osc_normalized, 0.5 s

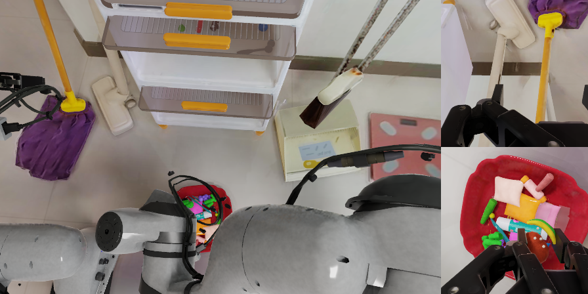R 87 86 102, 12 -27 -96, -40 87 -30, 36. L 350 440 404, 50 1 -86, -1 100 1, 89. Camera 30 -22 969, 33 2 -94, 7 -100 0

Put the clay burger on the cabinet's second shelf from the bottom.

[0.058, -0.011, 0.238, 0.027, -0.131, -0.050, 1.00, 0.000, 0.000, 0.000, 0.000, 0.000, 0.000, -1.00]
